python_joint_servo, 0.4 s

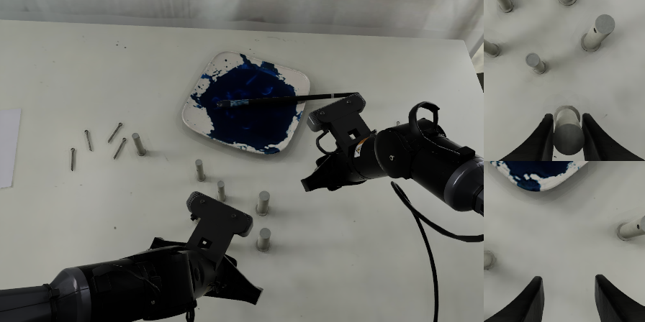R joints 14 90 -55 4 36 -9, 330 -159 116, 36 18 -92, 47 -89 1, 38. L joints -67 87 -46 17 35 -56, 165 28 104, 32 -21 -92, -44 -90 5, 19. Camera 4 0 716, 49 -1 -87, 2 -100 2
right.servo_j([0.247, 1.572, -0.962, 0.073, 0.628, -0.152])
right.gripper.move(0.038)
left.servo_j([-1.173, 1.520, -0.808, 0.303, 0.606, -0.985])
left.gripper.move(0.019)

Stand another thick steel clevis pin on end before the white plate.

right.servo_j([0.138, 1.695, -1.075, 0.038, 0.635, -0.080])
right.gripper.move(0.039)
left.servo_j([-1.292, 1.696, -0.989, 0.378, 0.671, -1.165])
left.gripper.move(0.006)
